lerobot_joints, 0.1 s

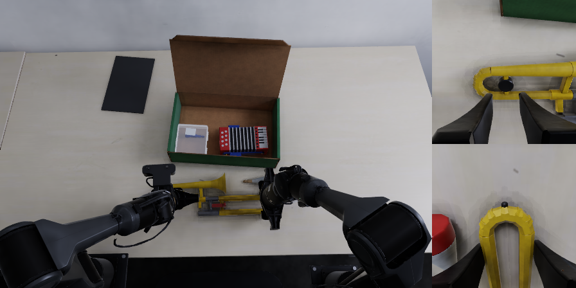R joints 35 103 -42 16 31 108, 209 -121 15, -1 15 -99, -100 -8 0, 55. L joints -51 90 -35 28 34 -79, 206 143 59, 33 5 -94, 11 -99 -1, 30. Camera 9 -2 911, 39 3 -92, 5 -100 -1
{"right_j1.pos": 34.7, "right_j2.pos": 103.4, "right_j3.pos": -41.7, "right_j4.pos": 15.6, "right_j5.pos": 30.9, "right_j6.pos": 107.5, "right_grip.pos": 55, "left_j1.pos": -50.9, "left_j2.pos": 89.8, "left_j3.pos": -34.9, "left_j4.pos": 27.6, "left_j5.pos": 33.5, "left_j6.pos": -79.3, "left_grip.pos": 30}

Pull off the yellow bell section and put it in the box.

{"right_j1.pos": 34.7, "right_j2.pos": 103.4, "right_j3.pos": -41.7, "right_j4.pos": 15.6, "right_j5.pos": 30.9, "right_j6.pos": 107.5, "right_grip.pos": 14, "left_j1.pos": -50.3, "left_j2.pos": 91.6, "left_j3.pos": -34.6, "left_j4.pos": 29.3, "left_j5.pos": 31.5, "left_j6.pos": -80.7, "left_grip.pos": 31}
